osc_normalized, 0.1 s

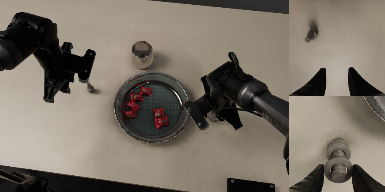R 284 -194 66, 13 -19 -97, 83 56 -1, 35. L 274 228 132, -1 0 -100, -100 4 1, 27. Camera -13 -19 741, 42 6 -91, 13 -99 0

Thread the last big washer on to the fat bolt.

[-0.007, 0.008, -0.025, 0.002, -0.012, -0.007, 0.43, 0.000, 0.000, 0.000, 0.000, 0.000, 0.000, 0.46]
